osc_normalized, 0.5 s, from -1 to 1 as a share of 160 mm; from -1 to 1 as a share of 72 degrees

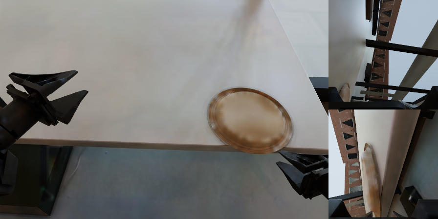R 332 -252 12, 89 32 -33, -32 -10 -94, 34. L 391 217 190, 88 -47 2, 6 15 99, 51. Camera 61 36 533, 62 1 -78, 3 -100 1

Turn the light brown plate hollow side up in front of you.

[-0.002, 0.001, 0.003, 0.000, 0.000, 0.000, 0.07, 0.000, 0.000, 0.000, 0.000, 0.000, 0.000, -0.34]
